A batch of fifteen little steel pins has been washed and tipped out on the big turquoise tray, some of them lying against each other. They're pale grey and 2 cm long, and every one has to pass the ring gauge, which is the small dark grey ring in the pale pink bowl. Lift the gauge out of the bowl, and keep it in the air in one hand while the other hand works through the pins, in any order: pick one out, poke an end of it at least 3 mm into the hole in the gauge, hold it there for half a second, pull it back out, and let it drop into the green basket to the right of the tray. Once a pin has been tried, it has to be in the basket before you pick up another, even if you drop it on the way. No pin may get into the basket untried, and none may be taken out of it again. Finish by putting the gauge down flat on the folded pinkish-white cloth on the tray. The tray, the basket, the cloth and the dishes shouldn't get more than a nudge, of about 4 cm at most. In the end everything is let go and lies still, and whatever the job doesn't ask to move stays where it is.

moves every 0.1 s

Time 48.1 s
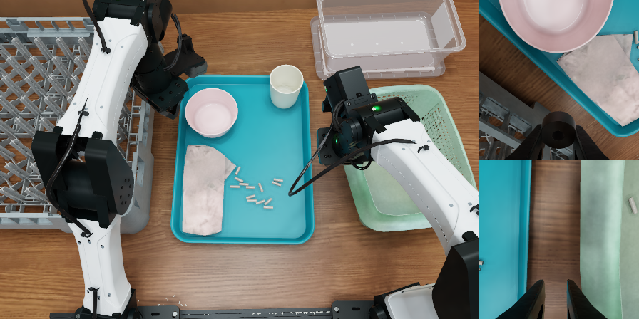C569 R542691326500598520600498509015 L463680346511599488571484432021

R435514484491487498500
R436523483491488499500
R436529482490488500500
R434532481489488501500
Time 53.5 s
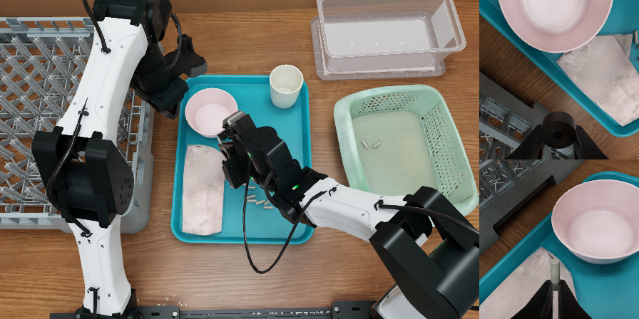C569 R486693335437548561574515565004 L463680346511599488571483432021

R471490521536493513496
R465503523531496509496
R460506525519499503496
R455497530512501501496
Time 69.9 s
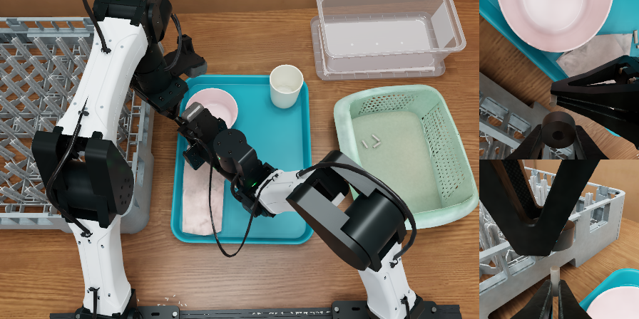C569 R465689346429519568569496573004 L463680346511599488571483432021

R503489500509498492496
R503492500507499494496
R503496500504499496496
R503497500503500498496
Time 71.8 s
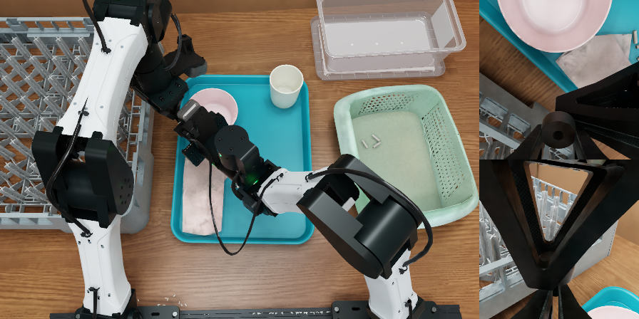C569 R465684346429516568567487573004 L463680346512599488571483432021

R501508499498500497496
R501512498496500496496
R502517498495500494496
R503522497493500493496
R503525496492500492496
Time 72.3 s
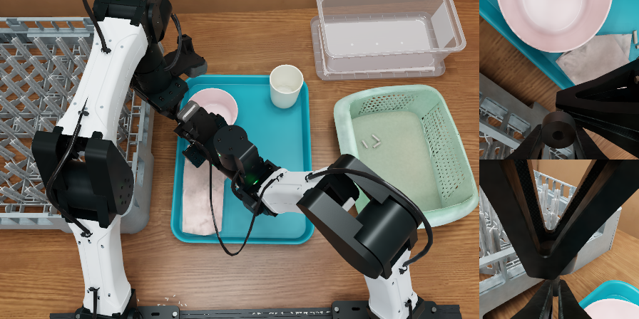C569 R465686346429520568567487573004 L463680346512599488571483432021

R526518496487502491496
R549512497483505490496
R572499497481509492496
R584493500479512493496
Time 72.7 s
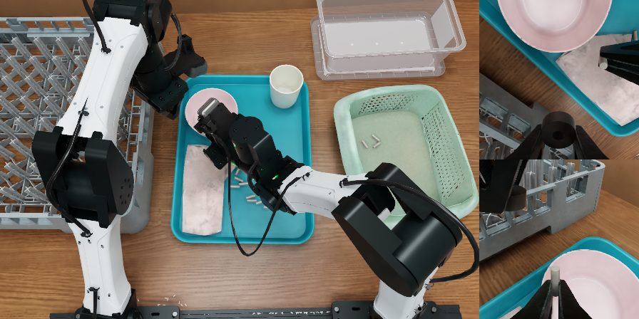C569 R481688346439540568571489570004 L463680346512599488571483432021

R586496496478513493496
R585500493477513493496
R583501491478513493496
R583501491479514493496
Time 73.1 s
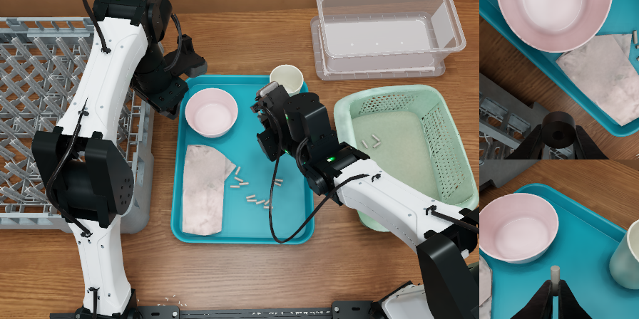C569 R511686345457562566582496557004 L463680346512599488571483432021

R581498492481515493496
R580492495483515493496
R578486498486515493496
R579485499488516492496
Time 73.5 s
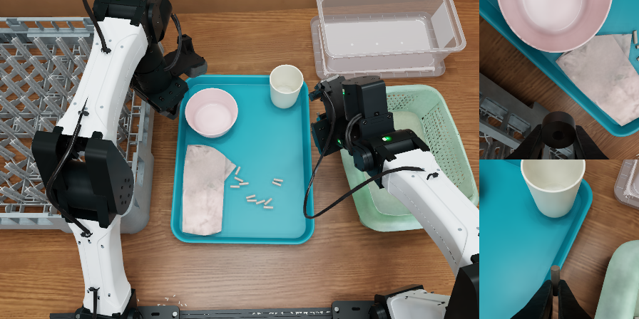C569 R540685344478578558592497539004 L463680346512599488571483432021

R579487498489516490496
R581488497489517489496
R574490497490516489496
R567494497491514489496
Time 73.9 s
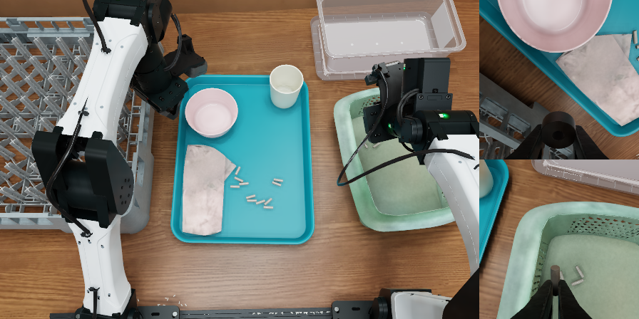C569 R565678344497584554597491520004 L463680346512599488571483432021

R527514491488504492517
R493533485485495495517
R484532485486493498512
R489526485488496500500
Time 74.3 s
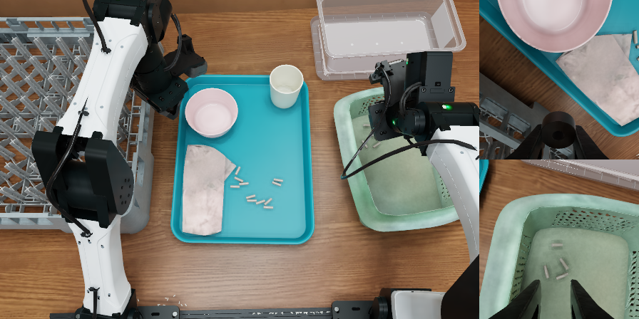C569 R567680344501586550597486522020 L463680346511599488571483432021

R498522485489499500500
R499521485490499500500
R499521486490499500500
R499521486490499500500
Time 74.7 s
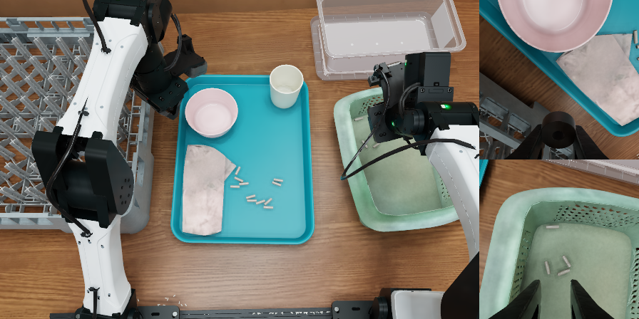C569 R567682343501588547596487523020 L463680346511599488571483432021

R499518488492500501500
R499511492495500501500
R499504496
R499502499
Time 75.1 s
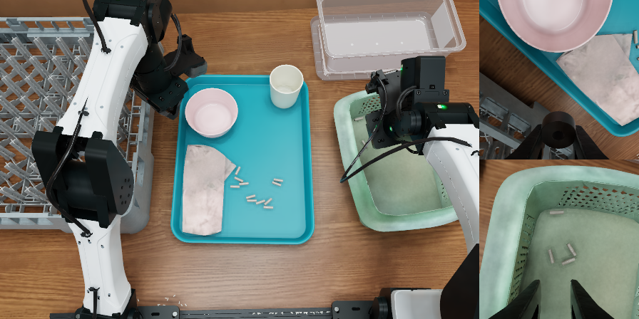C569 R567685341501590543596488524020 L463680346511599488571483432021

hold
hold
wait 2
R490500494498490495500
R481501489496481491500
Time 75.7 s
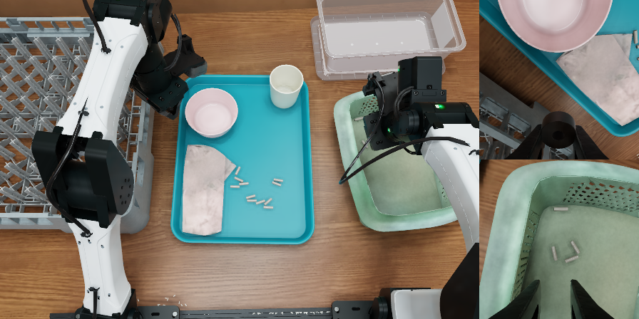C569 R565686339500592540595488529020 L463680346511599488571483432021

R469500484494468486500
R464499481493460483500
R461497481493454482494
R461495484494452483494
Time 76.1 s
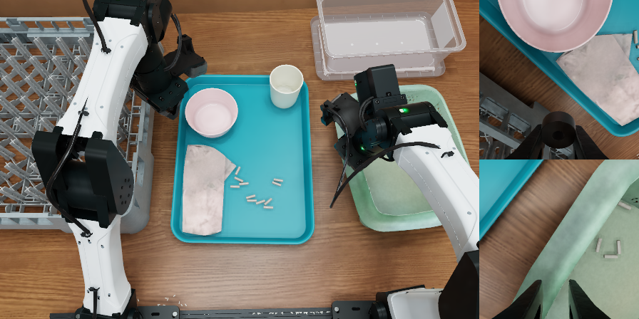C569 R551689329499596526572482567016 L463680346511599488571483432021

R461496488495450485495
R459499490496449486500
R458505489495449488500
R458510487495448490500
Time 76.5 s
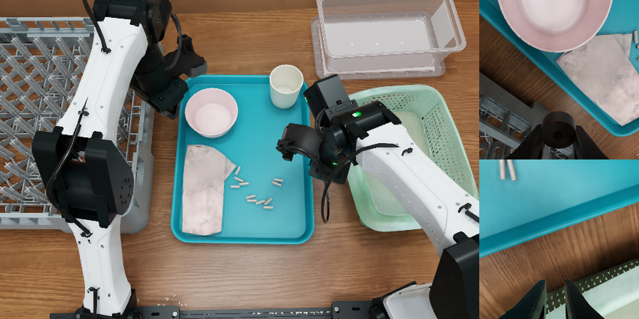C569 R537693322500599516524484596013 L463680346511599488571483432021

R458516487494448492500
R457520485493447494500
R455523485492447496500
R453524485492447498500
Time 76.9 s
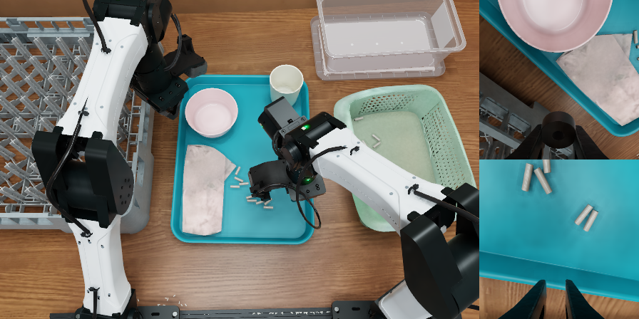C569 R524703314505600505469497595013 L463680346511599488571483432021

R457525488494454502500
R462527492495461504500
R476521497497476504500
R487517499498486503500
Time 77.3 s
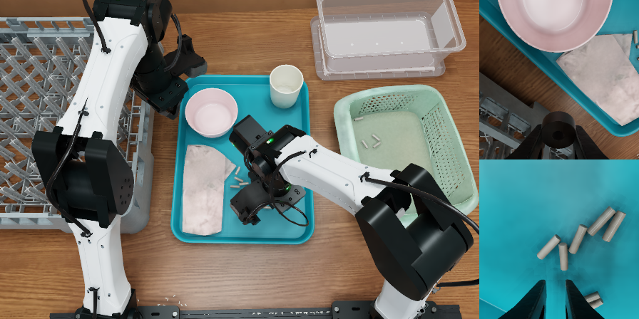C569 R515712311504600500438502578013 L463680346511599488571483432021

R492512501499494503500
R496511499499496502500
R497511498498498502500
R497509498
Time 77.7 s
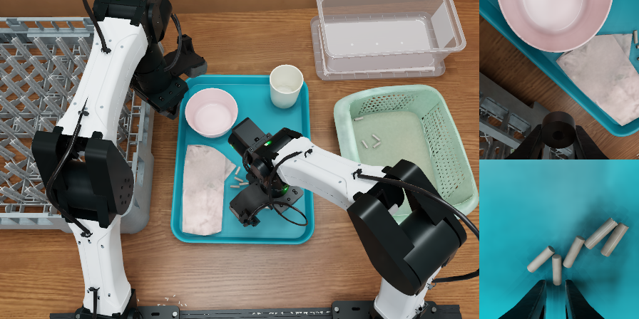C569 R514715312503600500435502576013 L463680346511599488571483432021

R497506498
R497504498
R497502499
R497502500
R497502500
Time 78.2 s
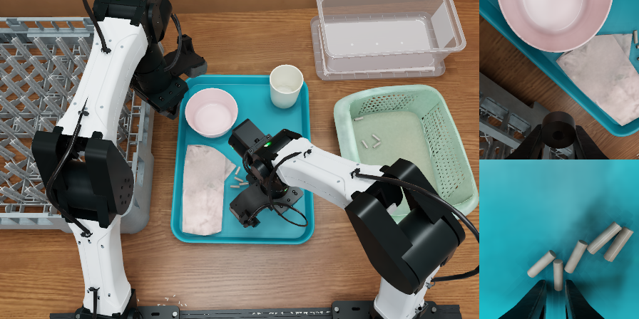C569 R514716311502600500435502576013 L463680346511599488571483432021

R497502500
R498502499
R498502499
R498501499
R498501499
R499501499
R499501499
R499501499
R499501498
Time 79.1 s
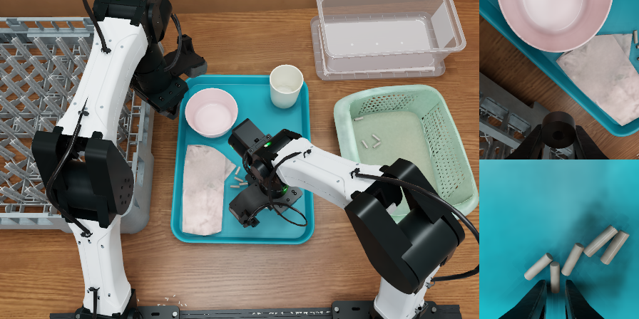C569 R513716311501600500434501575013 L463680346511599488571483432021

R499501498
R499501499
R500501499500500500487
R500501499500500500487
R502501498
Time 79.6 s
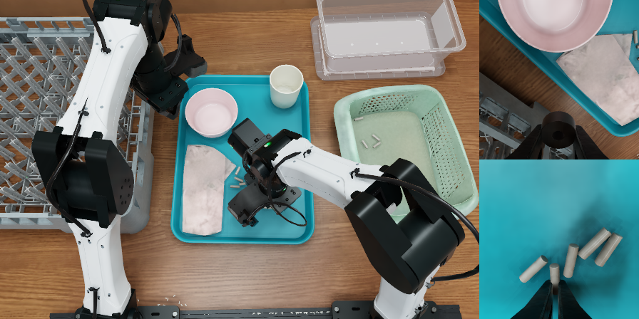C569 R513716312500600500434500575004 L463680346511599488571483432021

R502501498
R503501498
R501497500501500500496
R500492501502500501496
R498485503504500503496
R496477505506500505496
R494464508508503507496
R491451512510507508496
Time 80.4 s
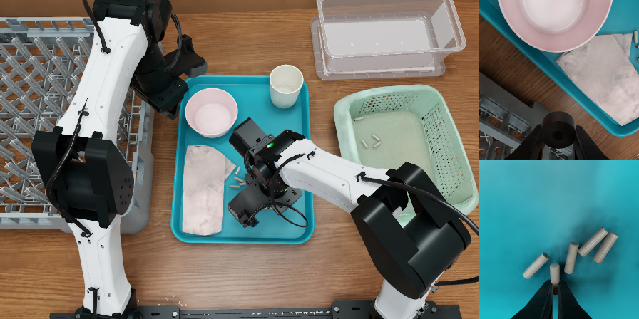C569 R513713311498600501435498576004 L463680346511599488571483432021

R482451520515518517496
R472456529520529525496
R470464530519536531496
R476472522513539532496
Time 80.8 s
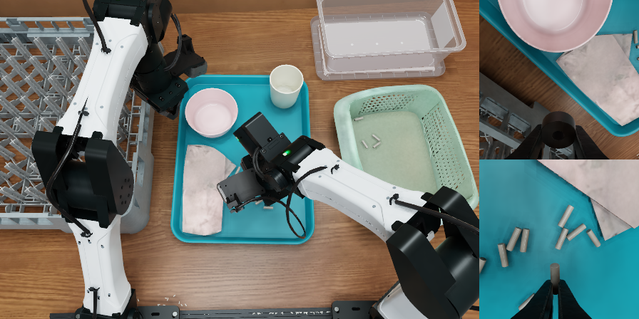C569 R504704319475594523459468585004 L463680346511599488571483432021

R478476520508539535496
R477475520506538538496
R476473520503536541496
R476473519500534543496
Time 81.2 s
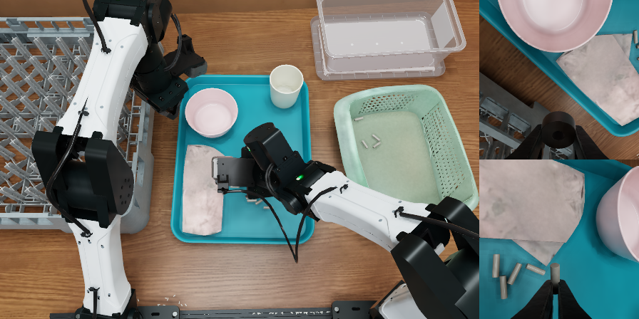C569 R496701327451574546507451587004 L463680346511599488571483432021

R476474519497531545496
R476476518495528546496
R476484518491524547496
R476492517488520547496
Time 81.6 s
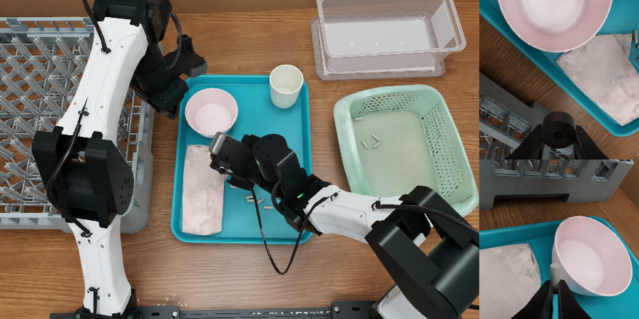C569 R486693334434541562550463578004 L463680346511599488571483432021

R468494522487516546496
R461495526487512544496
R453495530489509531496
R449487535493507520496
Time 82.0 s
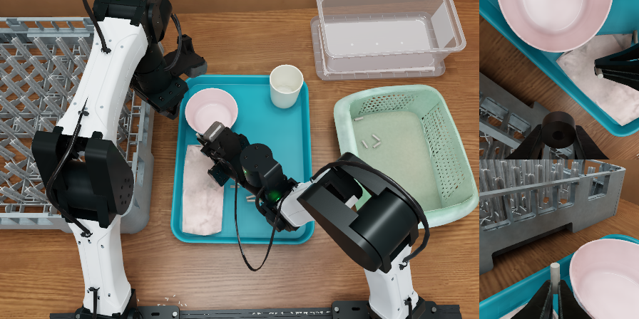C569 R473698340427524564564493576004 L463680346511599488571483432021

R460473527498506513496
R474467520501507509496
R488472514501507507496
R493475512502506506496
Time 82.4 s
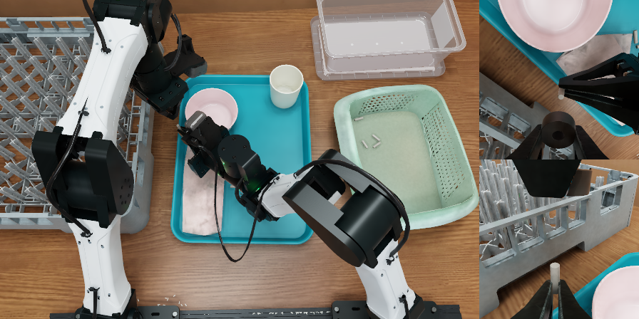C569 R465696343426522564565499576004 L463680346511599488571483432021

R496477512503506506496
R496477512503506505496
R496477511503506505496
R496477511503505505496
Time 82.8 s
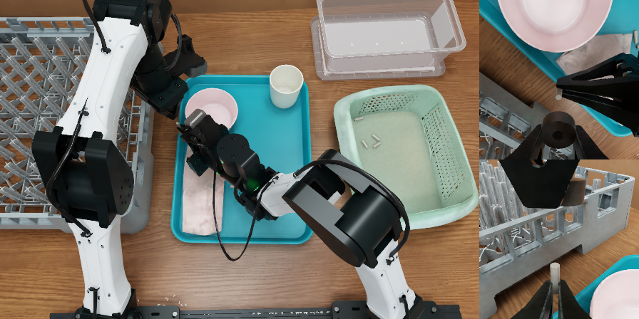C569 R465694345427521565567499574004 L463680346511599488571483432021

R497481509502504504496
R499486506502503503496
R500490503501502502496
R499491501
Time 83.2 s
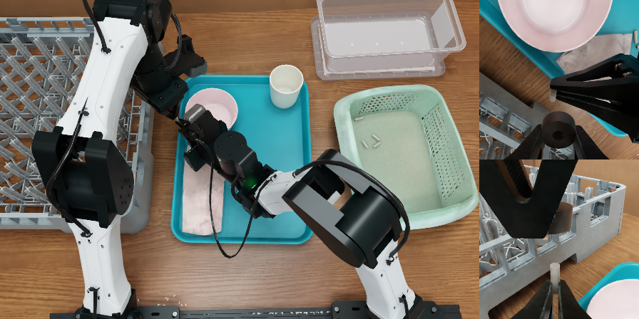C569 R465692346429519568569500572004 L463680346511599488571483432021

R499492500
R499492500
R499493500
R499493500
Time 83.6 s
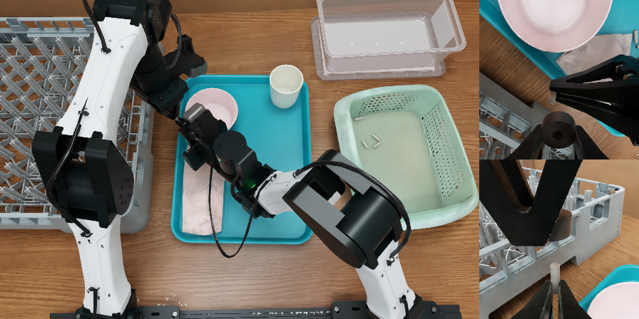C569 R464691346429519568570500572004 L463680346511599488571483432021

R499495500
R500498499
hold
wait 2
R502499499502499496496
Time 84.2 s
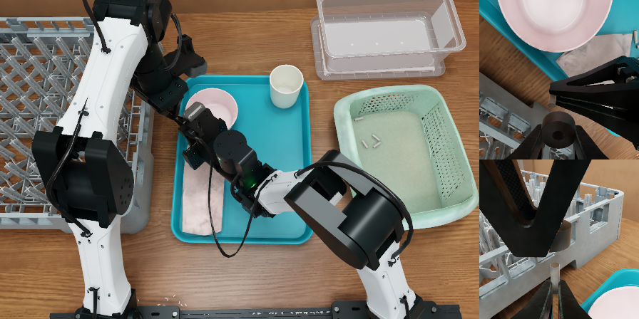C569 R464690347429518568570500572004 L463680346511599488571483432021

R504498500505499492496
R504494499507498491496
R504493499508498490496
R503494500507498493496
